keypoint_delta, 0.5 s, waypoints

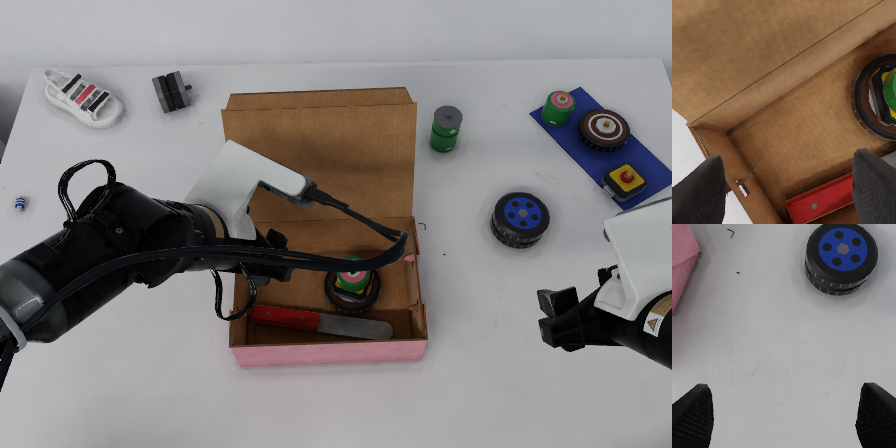R 221 539 227, -18 80 58, 95 -1 30, 59. L -101 576 301, 25 88 41, 87 -2 -49, 53. Camera 706, -2 87 49, 100 2 0

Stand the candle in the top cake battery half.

R500500500496500499504500501 L410501524476510503476511475
